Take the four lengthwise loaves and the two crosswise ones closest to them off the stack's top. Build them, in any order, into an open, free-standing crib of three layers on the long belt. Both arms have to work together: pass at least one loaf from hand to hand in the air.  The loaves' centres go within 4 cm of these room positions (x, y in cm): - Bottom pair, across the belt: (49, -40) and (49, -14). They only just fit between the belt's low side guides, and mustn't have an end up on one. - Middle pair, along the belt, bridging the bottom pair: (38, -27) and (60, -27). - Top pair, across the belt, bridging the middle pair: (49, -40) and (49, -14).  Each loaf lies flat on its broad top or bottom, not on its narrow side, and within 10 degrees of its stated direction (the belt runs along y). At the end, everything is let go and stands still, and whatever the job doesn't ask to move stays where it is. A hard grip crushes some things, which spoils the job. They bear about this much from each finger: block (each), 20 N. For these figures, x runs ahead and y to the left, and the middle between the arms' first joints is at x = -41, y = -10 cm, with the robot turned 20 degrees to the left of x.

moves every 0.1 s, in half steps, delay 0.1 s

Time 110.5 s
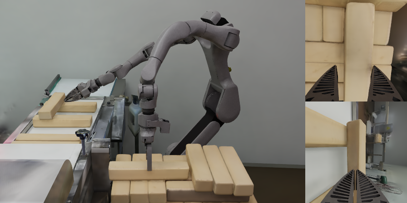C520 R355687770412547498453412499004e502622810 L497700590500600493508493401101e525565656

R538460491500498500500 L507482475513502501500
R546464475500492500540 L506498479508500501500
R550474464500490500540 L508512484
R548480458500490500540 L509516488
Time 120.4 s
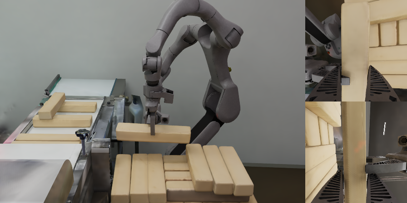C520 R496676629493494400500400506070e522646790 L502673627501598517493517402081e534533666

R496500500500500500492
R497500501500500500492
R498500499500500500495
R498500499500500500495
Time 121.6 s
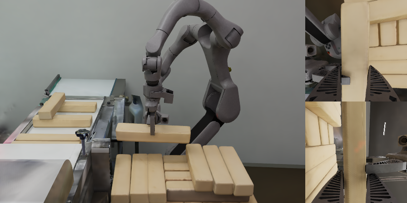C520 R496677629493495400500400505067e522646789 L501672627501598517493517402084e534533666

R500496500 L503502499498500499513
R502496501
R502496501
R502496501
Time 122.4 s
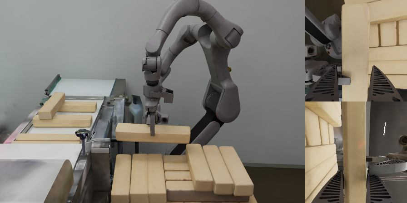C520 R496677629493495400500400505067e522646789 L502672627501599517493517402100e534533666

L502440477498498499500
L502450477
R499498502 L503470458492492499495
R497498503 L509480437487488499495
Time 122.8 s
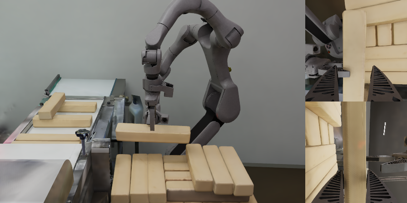C520 R496676629494495400500400505067e522646790 L502664623501599516495516401099e536530667

R497498503 L509484433487486499492
R492490516502504501500 L515492433487482499494
R487482529 L521500429487478499500
R484484537503504499500 L524504432488478498500
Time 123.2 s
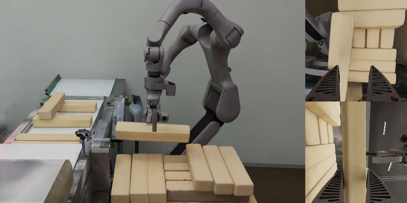C520 R495674631492495400501400505067e522645793 L503661609499600507505507400089e536530665

R479482543503506499500 L533508453490470498500
R476476551503508499500 L543512467493462497500
R472476556503508499500 L551512485497462497500
R473476558504506500500 L548512497499466497500
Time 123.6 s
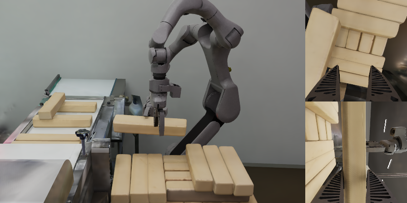C520 R492669639489495401501400505067e521642802 L509663600499600500527500404089e536531663

R469478559504508500500 L545510504501468498500
R464478561503510499500 L541508505501470498500
R460482560503512497500 L539508504501472498500
R458484559505512498500 L539508504499474497500
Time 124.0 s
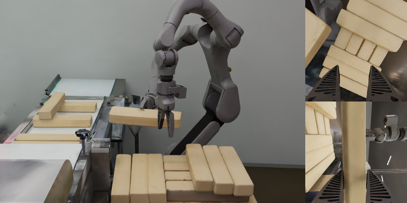C520 R485663651483496402501400504067e521638814 L516665601499600500548501412089e537530662

R455488556504514500500e517484545 L539510504499472497500e509488493
R451492554504516500500e519486539 L541508505501472498500e511488489
R454502553503516497500 L540508509503472499500
R448500551503516497500 L540508507501472498500
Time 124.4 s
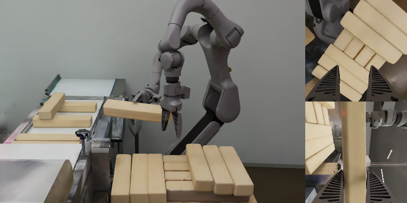C520 R476659661473498404501400502067e524634822 L523667601499600500564500424089e538529661

R441498548503518497500 L538510506501472498500
R441500544503518497500 L538510506501472498500
R441506542503518497500 L540510507501472498500
R439506541503518499500 L541510509501472498500
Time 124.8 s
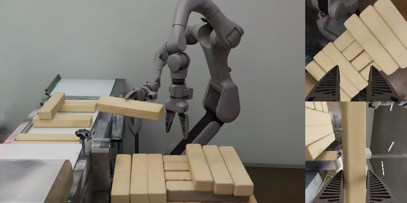C520 R464658671461500408499400500067e525631827 L529669602499600500579501438089e538528661

R439504543503520499500 L540510509501472498500e509490493
R439502543503520499500 L538508506501474498500e510490491
R441502542503518497500 L535508505500472500500
R439504541503518497500e513506505 L536510505500472500500
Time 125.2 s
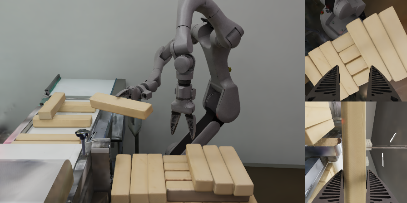C520 R451658679449501414499400499067e526630829 L536671603500600500589500455089e539528660

R439504541503520499500e515510501 L539510504501472498500
R448516540503520497500 L537508503501472498500
R446510541503518497500 L538510508501474498500
R441502542503518497500 L539512511501474498500
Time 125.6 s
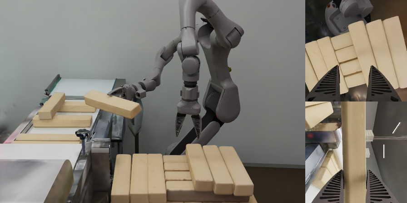C520 R439658687438503422498400498067e528631829 L542672603499600500597501474089e539528659

R442506544503518497500 L540510507501472498500
R444506547501518498500 L540510507501472498500e506496489
R445508550503520499500 L536510507501476498500
R446506552503520499500 L530508505500478500500
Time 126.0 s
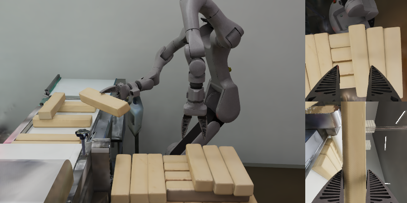C520 R427658697428505431496400497067e527631829 L549674605500600500600500493089e539528658

R449508549501518496500 L526506504500480500500
R450510552501518496500 L518504505501488498500
R451512556503520497500e510510495 L509502504
R455512558503518497500e510512495 L506502502
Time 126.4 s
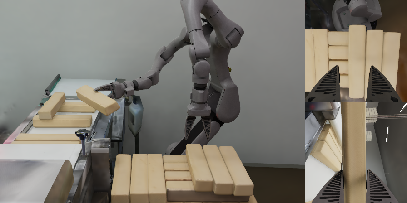C520 R416658707420506441495400497067e528632828 L552675605500600500600500503089e540528656

R462518556501516496500 L504500501
R462520560501518496500 L504500501
R460514560501518498500 L503500503
R462512560501518498500
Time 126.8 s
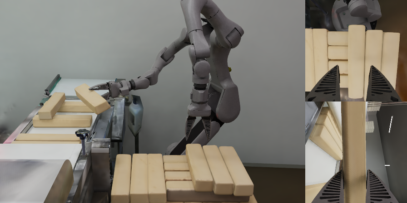C520 R408661719413508452493400497067e529633828 L553675605500600500600500504089e540528656

R463514563501518498500 Le508492497
R465514564501516498500 Le508492497
R469514565501516498500
R472516568503516499500
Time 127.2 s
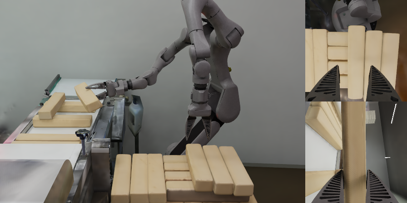C520 R401663731408509462491400498067e530634828 L553675605500600500600500504089e540527656

R472518568503516497500
R472518568501516496500
R471516570501516498500e510510497
R474516569501516498500e510510495
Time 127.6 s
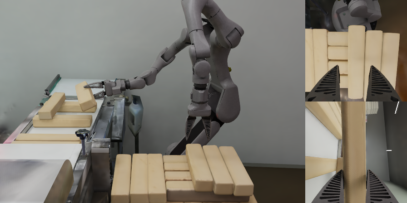C520 R395665745404511473489401498067e531634828 L553675605500600500600500504089e540527656

R478524564501516496500
R477524566501516496500
R474518567501516498500
R472518567501516498500
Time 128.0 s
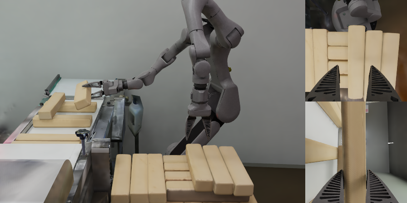C520 R390668757402512483488401499067e532635827 L553675605500600500600500504089e541527656

R472520567501516496500
R473518565501516496500
R469532553500512494500
R468550539500508489500
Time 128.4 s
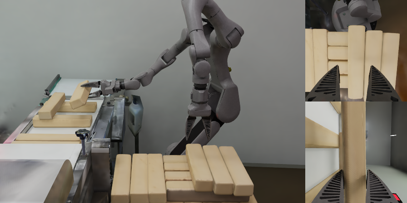C520 R384673772401515495485401499066e531637825 L553675605500600500600500504089e541527656

R471546525500506489500
R480538507502502490500
R484542496500500489500
R485542494499500491500e493510478
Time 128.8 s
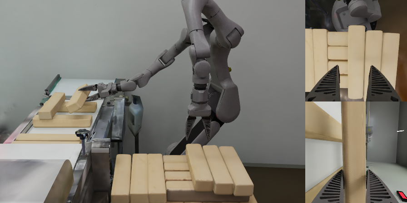C520 R379682777402522499478402499066e529638822 L553675605500600500600500504089e541527656

R487540495498500493500
R494530493
R495520496
R498514495500498500540
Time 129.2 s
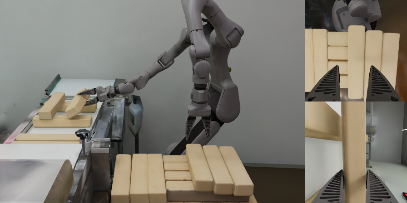C520 R378689777403526499474403500066e528639819 L553675605500600500600500504089e541527656

R500510494501498498540
R502516494501498498530
R504524495501498498511
R513528494501500498505
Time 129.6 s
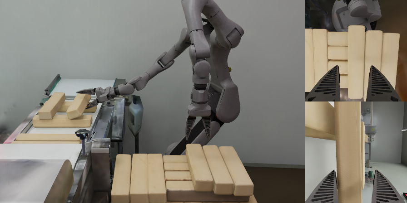C520 R377691777403525499475403500109e528640818 L553675605500600500600500504089e541527656

R521528495
R537522497501498496500
R550514498502498494500
R554508504
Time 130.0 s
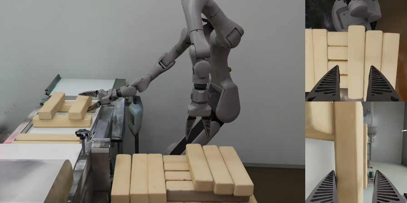C520 R382694776403526498474403500112e531641819 L553675605500600500600500504089e541527656

R551512507500500494500
R536514505500500494500
R530512505
R530512505
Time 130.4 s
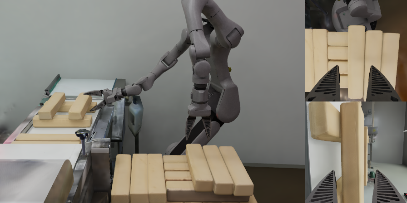C520 R390693776404527498473404499112e535640824 L553675605500600500600500504089e541527656

R528512504500502494500
R524512505
R518510505
R516512504
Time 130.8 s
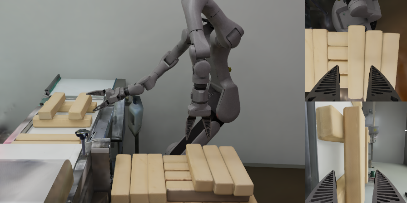C520 R394693776404529498471404500112e537639826 L553675605500600500600500504089e541527656

R514510503
R514510503
R514510503
R514510503
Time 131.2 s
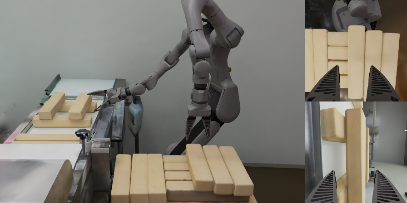C520 R396694776404529498471404500112e538639826 L553675605500600500600500504089e541527656

R511508504
R507508505
R505508504
R503508503
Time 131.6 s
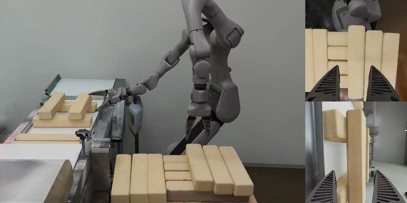C520 R398694776404529499471404500112e538639827 L553675605500600500600500504089e541527656

R503508503
R503508503
R501506503
R502504501
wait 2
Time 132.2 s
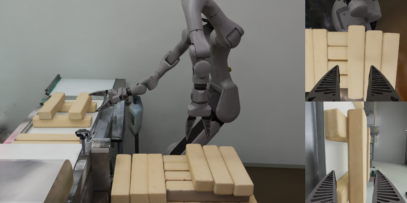C520 R398695776405530499470405500112e539639827 L553675605500600500600500504089e540527656

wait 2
R509492499 L500506511
R515484499 L500510522
R530470501499498497500 L497518537
R540460500499496497500 L496524550
R541460494495482496495 L501528558
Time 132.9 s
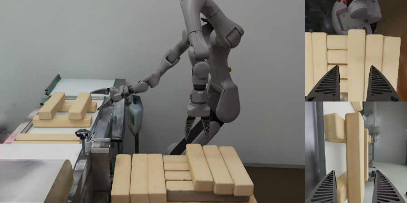C520 R402690776405531498469405500112e540635832 L553678612500600500600500504089e539528659

R537468486489470494495 L502530561
R535474481489462494492 L502530561e496498526
R535484481490460492492 L503530559e501494520
R535486481491460490495e507398550 L501528558
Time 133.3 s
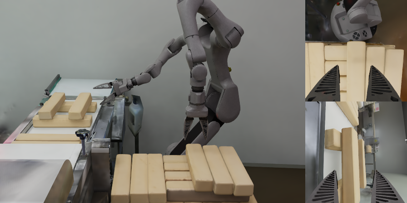C520 R407681773408533476466406502102e542619845 L552685625500600500600500503089e537529666

R535490481491460490500e505414532 L501528560
R554518476488464481500 L501530558
R554510469487466478500 L503532559e498502512
R554508459485474473500e530516505 L505538543e495510492
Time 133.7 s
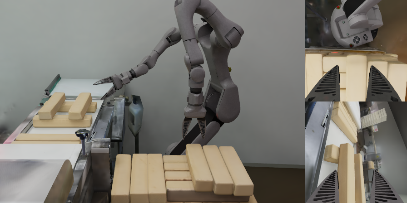C520 R411673767420534450460408502099e542603852 L552691638500600500600500503089e535530671

R543494454484484470500e528534500 L503542525
R522464442482496474500 L502540511
R516460435482504474500 L502532501
R519472434488510470500 L501526498
